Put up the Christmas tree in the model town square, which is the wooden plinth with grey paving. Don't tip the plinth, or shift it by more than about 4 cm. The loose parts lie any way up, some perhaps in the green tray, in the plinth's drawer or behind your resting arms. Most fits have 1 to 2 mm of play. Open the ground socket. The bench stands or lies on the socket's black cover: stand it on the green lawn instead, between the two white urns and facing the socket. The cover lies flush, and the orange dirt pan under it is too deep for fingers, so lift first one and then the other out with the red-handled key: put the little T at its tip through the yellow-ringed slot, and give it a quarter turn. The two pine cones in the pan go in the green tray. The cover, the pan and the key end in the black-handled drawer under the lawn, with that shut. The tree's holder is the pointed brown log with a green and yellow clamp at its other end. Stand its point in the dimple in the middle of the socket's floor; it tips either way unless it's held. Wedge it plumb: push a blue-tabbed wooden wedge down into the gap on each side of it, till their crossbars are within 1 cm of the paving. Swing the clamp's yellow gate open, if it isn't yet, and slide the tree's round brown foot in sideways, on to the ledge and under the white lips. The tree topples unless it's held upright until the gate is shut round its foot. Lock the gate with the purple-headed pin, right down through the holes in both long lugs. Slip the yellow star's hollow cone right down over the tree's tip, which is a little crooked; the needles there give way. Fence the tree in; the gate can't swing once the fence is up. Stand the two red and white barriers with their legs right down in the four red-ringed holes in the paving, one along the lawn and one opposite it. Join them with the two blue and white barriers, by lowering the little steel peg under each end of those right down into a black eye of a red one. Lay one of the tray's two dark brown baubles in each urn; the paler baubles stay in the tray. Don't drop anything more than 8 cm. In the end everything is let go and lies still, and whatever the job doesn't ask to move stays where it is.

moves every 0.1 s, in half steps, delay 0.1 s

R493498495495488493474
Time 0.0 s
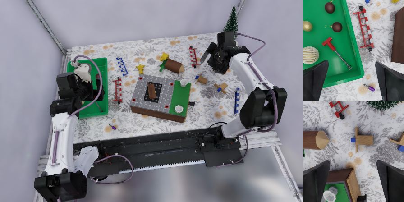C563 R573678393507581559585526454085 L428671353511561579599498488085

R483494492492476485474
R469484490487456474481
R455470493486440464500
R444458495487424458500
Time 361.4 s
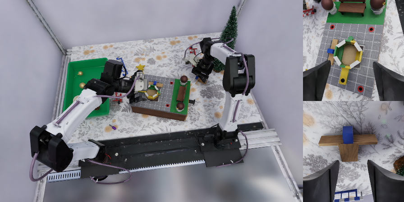C563 R574712398495600507547496588052 L495664344589541518505531405077

R498538486488500497500 L577416495494452445477
R497526492492500497500 L560430501495456455476
R500508498 L534444516496466467482
R500496504 L515458526499474478500
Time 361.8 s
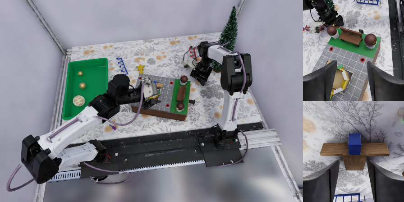C563 R574718396497600501547500588052 L506657338592524531525526407054

R500494504 L503470529500482486500
R500494502 L499478524501488490500
R500494502 L500484518501492492500
R500496502 L502484516501492492500
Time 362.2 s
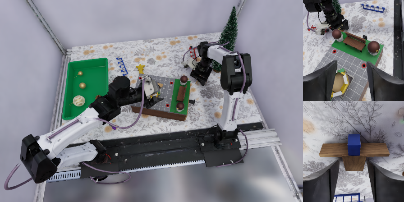C563 R574718396497600501547500588052 L506655340591521536531525408054

R500494502 L502486514501494494500
R500496502 L501492512
R500496502 L501498508
R500496502 L501500506
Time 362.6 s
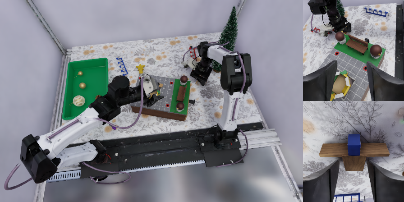C563 R574718396497600501547500588052 L506653341591518538534524409054

R500496502 L502502502
R500496502
R500496502
R500496502
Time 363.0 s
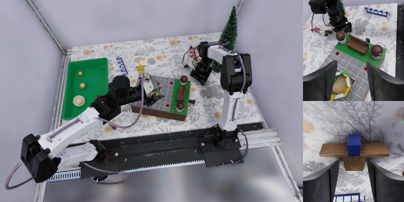C563 R574718396497600501547500588052 L507653342590518539534524409054

R500496502
R500496502502498500460 L517494510502500498500
R500496502502498500460 L534490522505498495500
R500482498500500500460 L547492526505498495500
R501468492498500500471 L554492522505500495500
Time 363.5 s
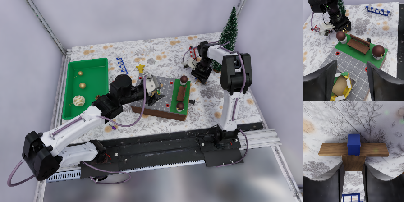C563 R574718396497600501547500588030 L509656345589520540535524409054

R501438492496500500471 L539486507504502496500
R501408494498500500471 L525484497504504496500
R476374479504486517490 L511480495
R453354454506472531490 L507480493504502496500
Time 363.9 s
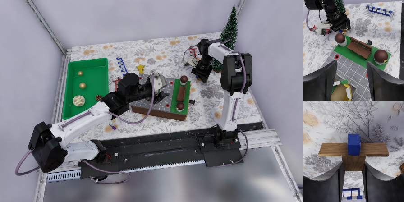C563 R574710397497600502547500588030 L513657346589521540535524409054

R428348425509458547490 L507480493504502496500
R410348413510448556490 L507480493504502496500
R396362407509440561490 L507480493504502496500
R391376401508436565490 L507480493504504496500
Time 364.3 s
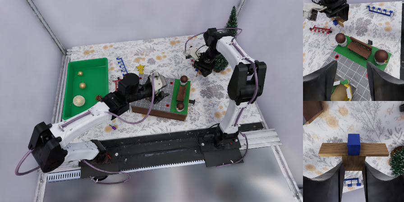C563 R565685388475596510529497596030 L513657346589521540535524409054

R383398396508432569490 L507482495
R378410393511430574490 L504486496
R374436394515426578490 L502492496
R371458396519426581490 L500494496
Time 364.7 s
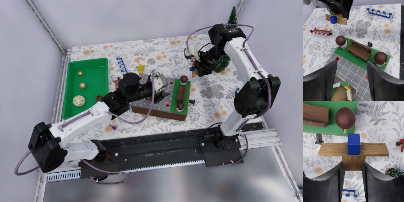C563 R550670375446584507500492600030 L514656346590519539535524409054

R374478405519428579490 L500494498
R379482413521432579490 L500496498
R397482437518444567490 L500496498
R417482452516456556490 L500496498
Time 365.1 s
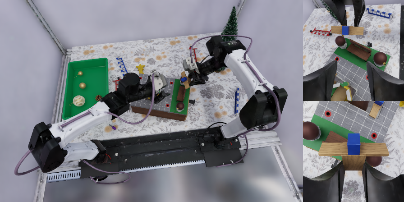C563 R536670360424564490473482594030 L514655346590519539534524409054

R445484469507472539490 L500496498
R468490478501484526490
R480490485498492518490
R485490488496496516490
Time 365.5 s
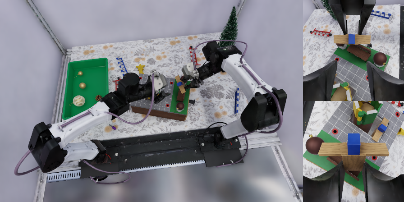C563 R531669357419556485466475590030 L514655346590519539534524409054

R485492490494496513490
R487494490494496513490
R487494492495496511490
R487494492495496511490
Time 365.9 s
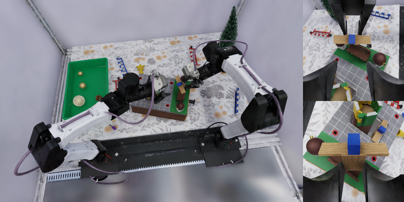C563 R531668356418555484465474590030 L514655345590518539534525409054

R489496493495498509490
R491500495495498507490
R494502497496498504490
hold
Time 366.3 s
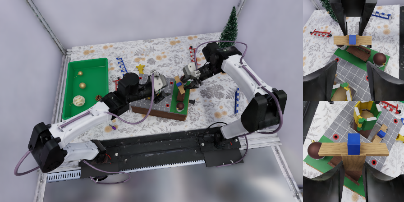C563 R529668355416551483466474590030 L514655345590518539534525409054

hold
hold
hold
hold
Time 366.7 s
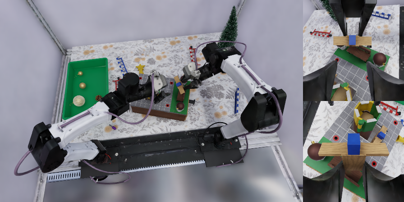C563 R529668355416550482465475590030 L514655345590518539534525409054

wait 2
R502498502
R502498502
hold
L517498508500498498500
L536492518502496496500
L551496526
L561512531
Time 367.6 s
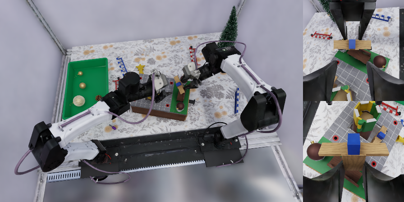C563 R529668356416550482465474590030 L518652346591516538533526409054

L551526530498494502500
L543526527496494504500
L526522519496494504500
L513518512496496504500
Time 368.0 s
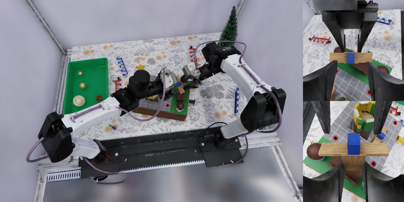C563 R529668356416550482465474590030 L525654349591517538533526409054

L505520509496496504500
L503520506496496504500
L503520506496496504500
L503520506496496504500
L503520506496496504500
L503520506496496504500
L503520506496496504500
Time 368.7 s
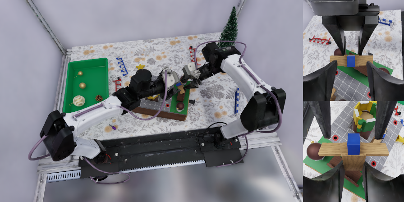C563 R529668356416551482465474590030 L525655349591518538533526409054

L502514504496496502500
L500508502
hold
hold
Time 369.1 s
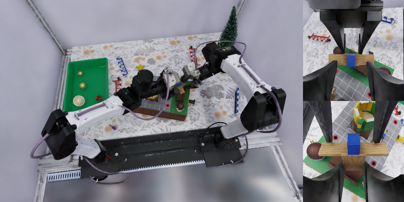C563 R529668356416551482465474590030 L526657350590519539534525409054

hold
hold
L500500498500500500460
L500502498500502500460
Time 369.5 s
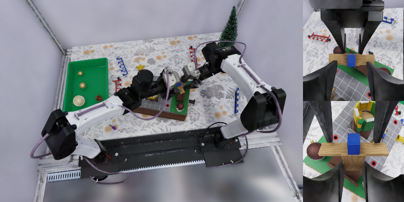C563 R529668356416551482465474590030 L526657350590519539535525409043

L500502500500500500460
L498500500500500500484
L498502500500502500487
L498502500500500500487
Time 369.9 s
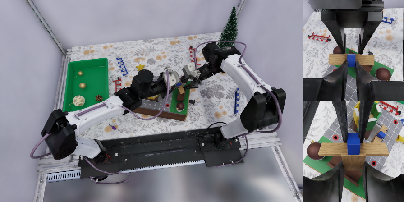C563 R529668356416551482465474590030 L526657350590519539534525409013

L498502500500502500487
hold
hold
L500500496
L502502496
L502502496
L502502496
L500502496
L500502496
hold
L502500496
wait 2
R498498502500500502519
R498498502500502502519
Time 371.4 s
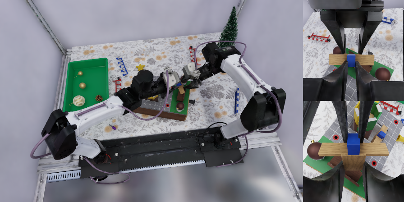C563 R529668356416551482465475590030 L526657350590519539534525409013

R498498502500500502518
L498500504
L495500505
L495500507500494502490
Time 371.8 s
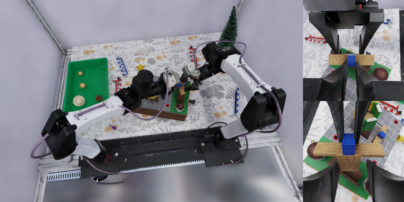C563 R529668356416551482465475590048 L526657349591519536532524408013

L497500506
R514492500 L495500507500494502490
R528486499498500500500 L495500507500494502490
R550472504 L495500507
R568466508494500497500 L498498504
R580468524496524504500 L500496502
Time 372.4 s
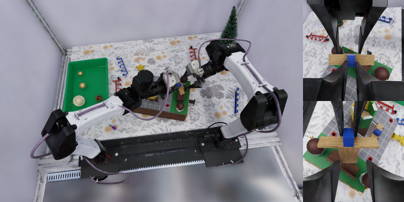C563 R534663359415551486467470590048 L526658350590520539534524409013

R583472532497548512500 L500494502
R584476536500570518500 L502494500
R578472541504582521500 L502492500
R575470549505588523537 L479492491494488501490
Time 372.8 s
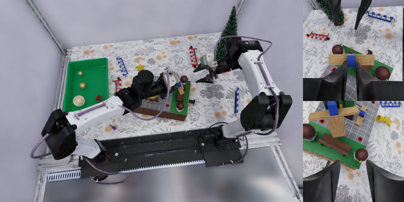C563 R549659364413547512496467594048 L525658350590520539534524409013

R575470563503592525537 L454490484485476504490
R580474572503594529527 L412480461473456509490
R584474576503596529500 L378472441462440512490
R592474577503600529500 L359480431454426513490
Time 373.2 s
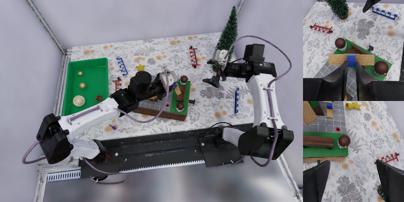C563 R559654369422536550539465585085 L517654345583526550546519413013

R599470580505604527500 L352496436446416516490
R605468583507606529500 L364540462442404517490
R609466583509608529500 L372580479437396521490
R614466578512610532500 L398622498441398523490
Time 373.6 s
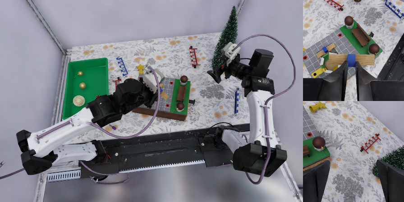C563 R570650377447528580574470560085 L501649336561541568574502433013

R616464572514612532500 L420640509447404526490
R609466563517606528500 L448628518459418523490
R604464557517602526500 L461606520468432518490
R593474547516586522500 L483572528483452506490
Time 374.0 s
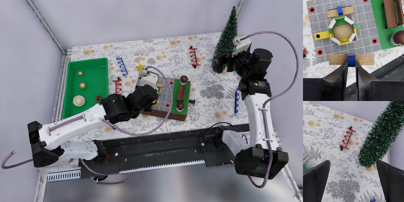C563 R581646385483521596595478522085 L494669338525565572594501466013

R580486540510572517500 L500548538493468495490
R563486528511554511500 L498528532498480496490
R544480517511538505500 L491520525500486500490
R533474512514526504500 L490518513500490502490
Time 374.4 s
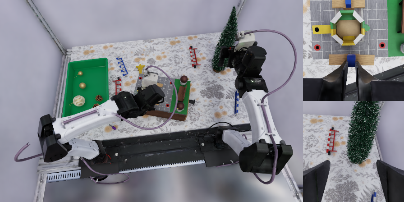C563 R588648388504522597599484499085 L494673341519567572597498476013

R525472511514518502500 L491516507500494504490
R521472511514514502500 L489518507500494504490
R519472510514514500500 L489516507500494504490
R517476510512512499500 L489516507500494504490
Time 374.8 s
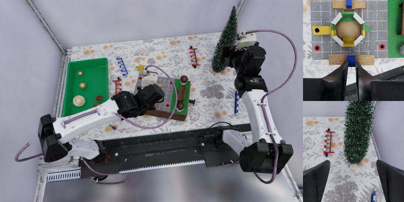C563 R589646389508520598599485495085 L494673341519567572597498477013

R511482507508508499500 L489518507500494504490
R505490505506504501500 L491516507500494504490
R500496502 L491516505499496506490
L494510503
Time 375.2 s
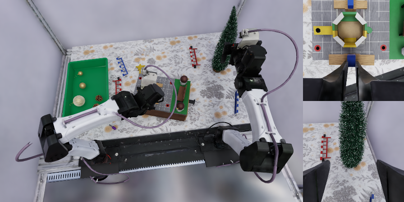C563 R591644390513516598598485490085 L493674342517567572598498479013

R496504500 L496506502
R498506498
R498506498
R498506498
